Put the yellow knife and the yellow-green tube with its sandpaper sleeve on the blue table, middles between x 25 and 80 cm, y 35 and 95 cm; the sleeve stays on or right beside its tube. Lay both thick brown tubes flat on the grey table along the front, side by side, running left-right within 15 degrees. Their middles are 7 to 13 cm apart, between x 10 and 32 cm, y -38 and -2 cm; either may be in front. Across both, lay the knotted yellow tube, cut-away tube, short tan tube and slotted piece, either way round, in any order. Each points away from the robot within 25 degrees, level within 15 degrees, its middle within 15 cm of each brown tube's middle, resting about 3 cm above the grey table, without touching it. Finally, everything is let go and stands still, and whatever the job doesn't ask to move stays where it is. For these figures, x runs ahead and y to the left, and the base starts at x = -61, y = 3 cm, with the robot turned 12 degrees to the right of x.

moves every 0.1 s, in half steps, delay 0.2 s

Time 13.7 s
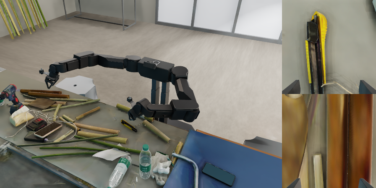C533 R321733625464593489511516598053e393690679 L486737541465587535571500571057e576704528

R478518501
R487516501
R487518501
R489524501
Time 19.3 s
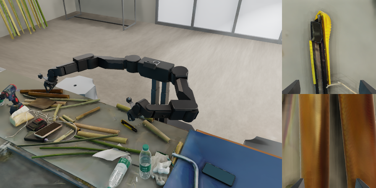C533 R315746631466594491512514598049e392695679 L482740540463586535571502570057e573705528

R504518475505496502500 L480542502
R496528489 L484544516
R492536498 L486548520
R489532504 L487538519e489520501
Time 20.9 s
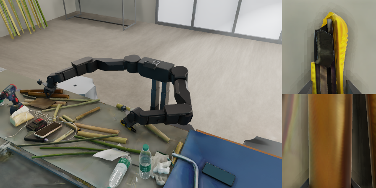C533 R314756626466594495512509599035e391697671 L475756543464587534571501571031e566710528

R496422500 L493420488
R495400496 L495392480494496501490
R496398497 L496388484495496503490
R495434498e503482501 L500438488
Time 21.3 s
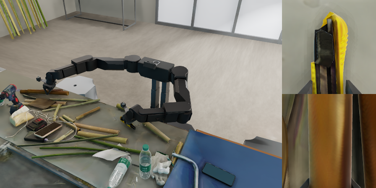C533 R314744626467594495511509599035e392694671 L474744543465586536571499570031e565705528

R495474498e501498502 L501480490e501470502
R500504500 L505502493e501486502
R500506504 L505498488
L501488490
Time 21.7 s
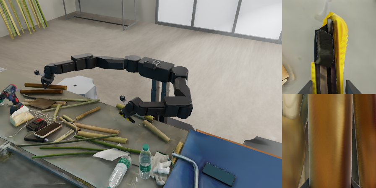C533 R313735626465594495511509599035e392691671 L474738543465587536571499570031e565697528

L501488490
L501492493
L502496492
L502498492
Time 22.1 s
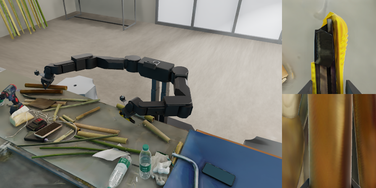C533 R313735626465594495511509599035e392691671 L474736543465587535571500571031e565696529

L502500492
L502500495
hold
hold
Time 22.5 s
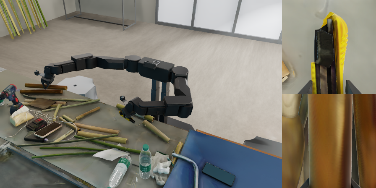C533 R313735626465594495511510599035e392691671 L474736542465587535570501571031e566695529

hold
R516486491500488500490 L517486493500496500490
R530472481500476500490 L532470487500490500490
R546460472499466503490 L551460485500488500490
R554454465497460504490 L560466496500490500490e567458508
R563464457499456503490 L562478509500494500490e566464511
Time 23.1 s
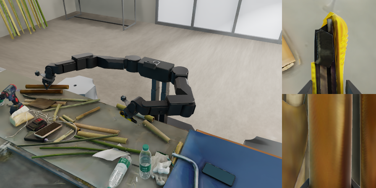C533 R318733623468594491500510600035e392690675 L479731536460586531563501578031e572693529

R566472458499456503490 L566486507498494497490
R568482457499458503490 L562496509501494497490
R567486460499460503490 L560502509501496497490
R567490460499460503490 L560504509502496499490
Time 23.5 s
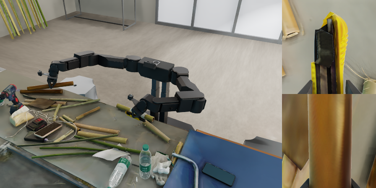C533 R331728615472594482468509594035e393689683 L492726531457587525553502585031e587688532

R569490459497460502490e506490522 L559504508502496499490
R569488459497462502490e505488518 L560506505502496499490e557490520
R565488465500464504490 L557504507502494499490e556488521
R568494462499462503490 L560504505501494497490
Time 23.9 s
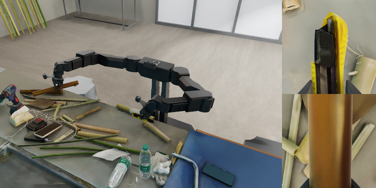C533 R342728608477594475447510584035e394689686 L503726527455586522546501589031e597688534

R569496463498460501490 L559506508501496497490
R567496464498462501490 L557508507501494497490
R565496465498464501490 L554506506502494499490
R569494463498462501490 L556506505502494499490
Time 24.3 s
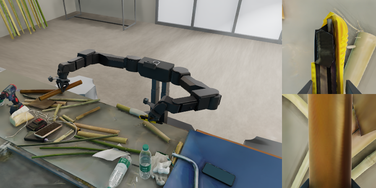C533 R355728601484594470427509568035e394688687 L515726522453587517537502593031e608687539

R570492461498462501490 L556506505502494499490
R571492460498462501490 L554504506502496499490
R573494454498460501490 L551506505502496499490
R575496453500458500490 L550506504502494499490
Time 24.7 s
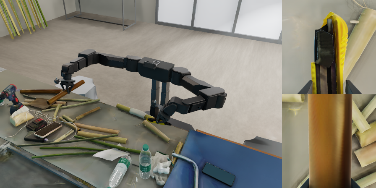C533 R366727595492594466413510548035e394688686 L527726518451586513528502596031e617688544

R574496456500460500490e498484471 L553506500502492499490
R572496457498462501490e499482470 L555504499502492499490
R569494459500464504490 L554504497502492499490
R570490458498464501490 L553502493503492501490
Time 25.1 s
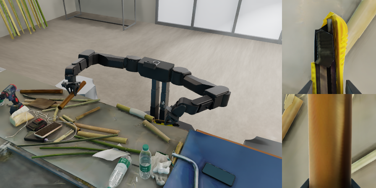C533 R380728587502594466403511523035e394687681 L539726515451587509520502598030e625689549

R572492457498464501490 L553502488503490501490
R571496460498464501490 L555502480503486501490e526494526
R571498460498464501490 L559502478503486501490e526494526
R573496459498464501490 L561502477502486499490
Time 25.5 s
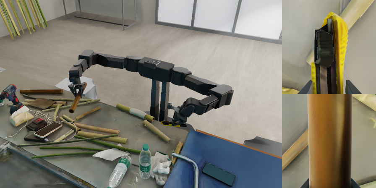C533 R393727579511594467401510497035e393685673 L551726512451587505512502599030e632690555

R573496459500464500490e504480450 L558504476503486501490
R573496459498464501490e507476448 L556504477503486501490
R565498461499466503490 L558500476501486502490
R563492462498468501490 L558500476501486502490
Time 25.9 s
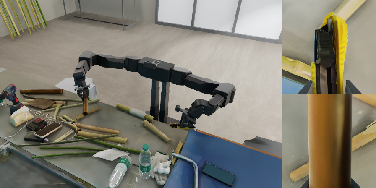C533 R406728572518594471404511475035e394683666 L561727508451587501504501600030e636690559

R560492459498468501490 L558500476503486501490
R561496458500468500490 L559502478503486501490
R561494457500468500490e518480435 L558502476501486502490
R561496457499468498490e520478434 L561502477501486502490
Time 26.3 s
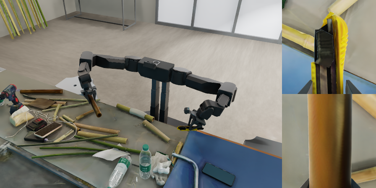C533 R419727566524594475413510453035e396680655 L573726503451587497496502600030e640691563

R554498458499470503490 L560502476503486501490
R554496458498470501490 L558510476503484501490
R557502459498466501490 L555518476501482502490
R554522461497464499490 L554536481502484499490
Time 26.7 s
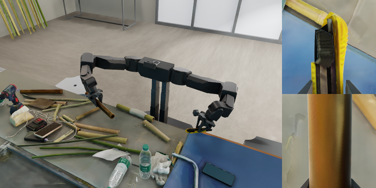C533 R431728559529594482427510433035e399679642 L584726499451587492487501599030e642692566

R548540464499464498490e530504428 L548548484504484500490
R534554471500468500490e527510434 L537566488505486497490
R521562477502470503490 L533570493505486497490
R519560480500470500490 L526570497505488497490
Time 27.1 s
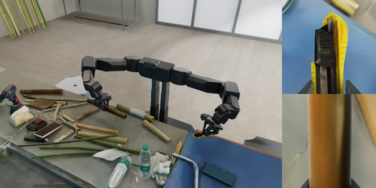C533 R442735553534594491448510415035e404681629 L593732494451586485476503597030e644693568

R516572479502472499490 L526572497505488497490
R515562482499484498490 L514568501505494497490
R509554483497496499490 L510568506504498495490
R505540493 L503554505
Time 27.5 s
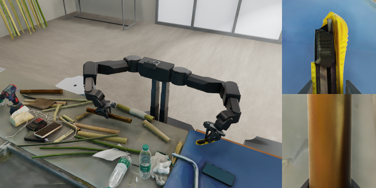C533 R445748551534594499466511407035e407687620 L597744493452586482469502595030e644694569

R501532493 L502546508
R501514493499500498518 L501530506503500498517
R502500495499500498518 L501520506503502498517
R502496492497500499515 L501514506503502498515
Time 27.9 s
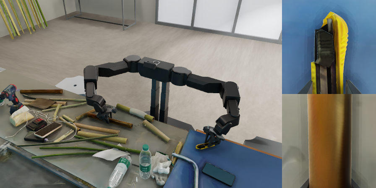C533 R445756551534594499466511407036e407692618 L597750493452586482469502595032e644694568

R503496494 L503514505
R503496494 L500514504
R503496496 L500514504
R503498496 L500512504
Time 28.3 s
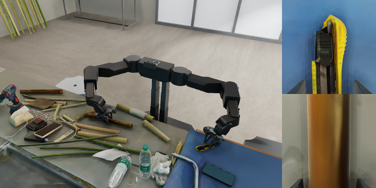C533 R445755550535594498466511406051e407693618 L597751493452586482469502595046e644694568

R496484497 L506492506
R490468499 L513474507
R484436500 L513434502
R478410498 L518404499496498505500
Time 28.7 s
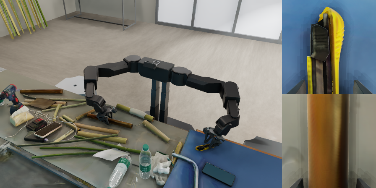C533 R445752550536593499467512406051e408689619 L599750495454588487470499595046e644694569

R477396497 L512384493492498507500
R478398498 L511384496494498506500
R484444500e518442504 L506424494493498504500
R490486499e513468499 L498464492491500505500
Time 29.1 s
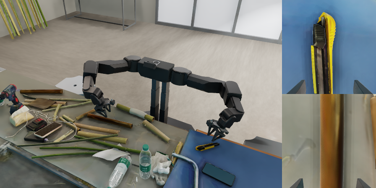C533 R443734550537593498467511406051e409681620 L602734496454588487470498595046e645694571

R493510504 L498492497
R496512505 L498492497
R497508502 L499494498
R497508504 L499494498
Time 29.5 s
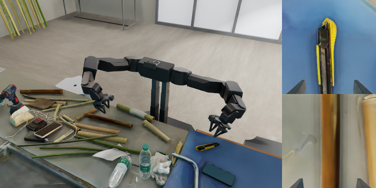C533 R442730550536593497467510406051e411675620 L602730496453587485469500595046e646694571

R497506502 L499494498
R498504501 L497492499
L499494498
L497496499
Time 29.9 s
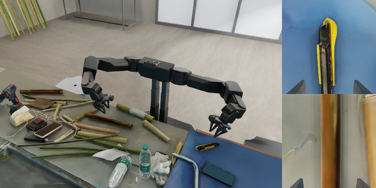C533 R442731550535594497466510406051e411675620 L602730495453587485469500595046e646694571

hold
hold
R488500511500512500500 L484498509500504500500
R475498521497524499500 L470498519500508500500
R460496543496530500500 L451498535500514500506
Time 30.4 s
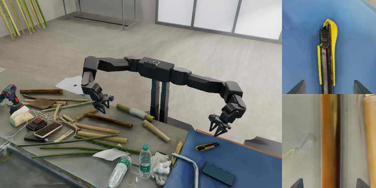C533 R441732549535594495460510409051e409675624 L602729495453587484469500595046e646694572

R453488552495534498500 L433498549500520500506
R460482552495532498500 L429498554500522500507
R465486552494532501500 L429498554500522500505
R467492551496534500500 L429498554500522500506
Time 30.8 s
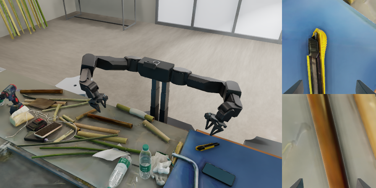C533 R432731556533593485440509421051e403674635 L594729500452587487474500597052e647694572

R466490554496534500500 L430498555500522500505
R465490552496534500505 L431498557498522501506
R467488551493532499506 L431496557498522501500
R466488549493532499505 L433498556499522498506
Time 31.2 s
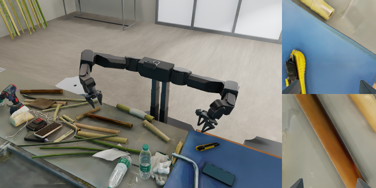C533 R423731563527593474420507441053e399674651 L583728507451587492484500599059e647694573

R464490550496534500500 L431500557499524498505
R466490549496534500500 L428500556500524500506
R467490548494534501500 L426498556499524498500
R467490548494534501500 L427498557499524498506
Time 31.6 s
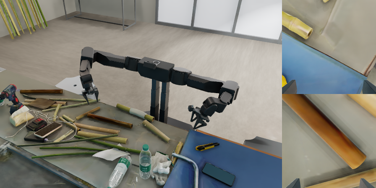C533 R413730572518592464405506468057e396675667 L573728515450587497493500600066e646694571

R467490548493534499500 L429498561500524500500
R466490546493534499500e497524568 L430500560499524498506
R466490546496534500500e500526564 L430500560499524498500
R469484543493534499505 L429500561499524498500
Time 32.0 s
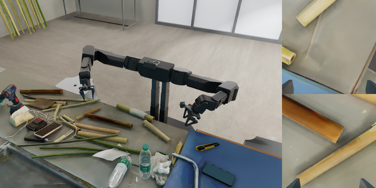C533 R403728581506591458400505496057e396678679 L561727522450587501503500600072e643692568

R471492542493534499505 L433502561499522498500
R466490546492532502500 L436502561499520498500
R461486549493532504500 L436504561499520498500
R459488549495532503500 L435504564499522498500
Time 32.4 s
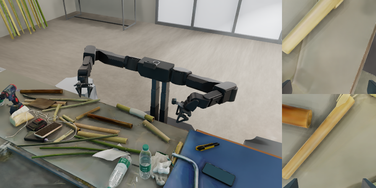C533 R395729588496590456402505519062e396681687 L552727528450586505510500600073e640691564

R459494549497532504500 L437506563499520498500
R458496551497532504500 L440506564499520498500
R458494551496532505500 L442506565501520497500
R456494552496534505500 L441506566501520497500
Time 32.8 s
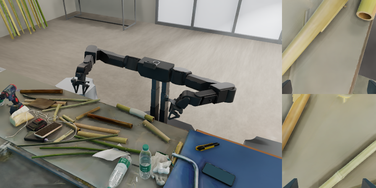C533 R383728598481589458411503546062e398684696 L539726536450586509518500598073e634689558

R457494550497532504500 L441506566499520498500
R458494547497532504500 L443506566499522498500
R454496549496534505500 L445508565498522497500
R453496552496534505500 L447508564501520497500
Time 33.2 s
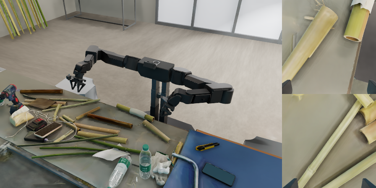C533 R374728607469588463424501565062e399686700 L529726542451586512524501597073e628687552

R452496553497534504500 L448510566501520497500e449502462
R450494549497534504500 L449514563501520497500e448506461
R445496549496536505500 L448524566501520497500
R443496553495538503500 L450530567501520497500
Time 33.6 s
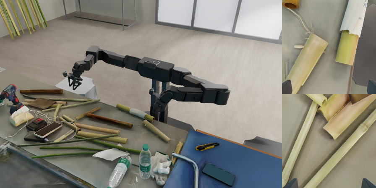C533 R364728617457586473444498583062e400688703 L517726550452586515532502595073e618685545

R445498556497538502500 L453530568503520496500
R444496555497538504500 L457536566503520496500
R444498555496538505500 L457540563503520496500
R448500550496536505500e499512503 L465544561503518494500
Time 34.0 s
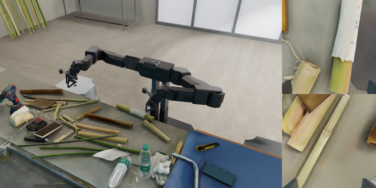C533 R354728626450585483464498593062e400689704 L507728556452586517538503593073e608685539

R454500544497530502500 L473542554502516495500
R465508536497524499500 L483540551504516495500e459524480
R477496524497514502500 L498532540504512495500e476522486
R482494517497510502500 L496526537503510496500
